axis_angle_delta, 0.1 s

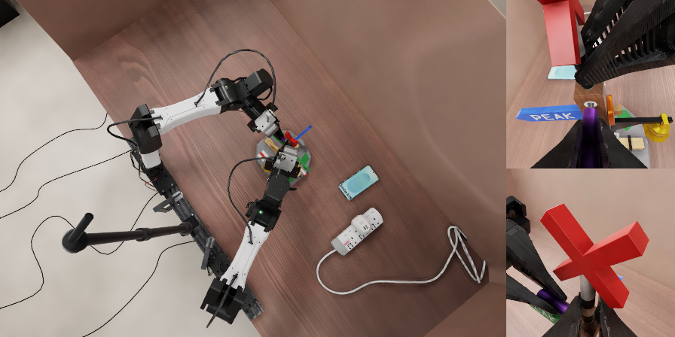R 408 -1 292, 78 58 -25, 60 -80 0, 9. L 407 43 265, 21 -85 -48, -97 -13 -20, 12. Camera 181 -132 1406, 8 12 -99, 81 -58 0

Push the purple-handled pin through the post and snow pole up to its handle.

right position: 0.0 0.0 0.0; gripper: 0.0
left position: 0.1 -0.5 0.0; rotation: 0.48 -0.86 0.18 0.2; gripper: 1.0
